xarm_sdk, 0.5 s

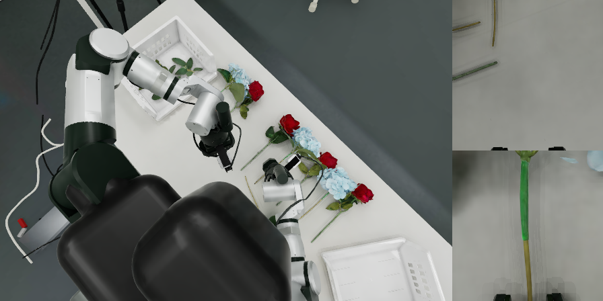R 378 -32 22, 34 25 -91, -2 -96 -27, 21. L 248 152 198, -11 -30 -95, -93 36 -1, 24. Camera 153 20 1056, 13 13 -98, 72 -69 0
right.set_servo_cartesian([377.7, -31.9, 21.8, -163.4, -19.0, -6.6])
right.set_gripper_position(211)
left.set_servo_cartesian([248.5, 152.0, 197.5, -179.6, -18.3, -111.0])
left.set_gripper_position(231)

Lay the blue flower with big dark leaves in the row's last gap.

right.set_servo_cartesian([375.4, -32.5, 34.3, -163.4, -19.0, -6.5])
right.set_gripper_position(233)
left.set_servo_cartesian([247.5, 142.7, 194.5, -179.6, -18.3, -111.0])
left.set_gripper_position(232)
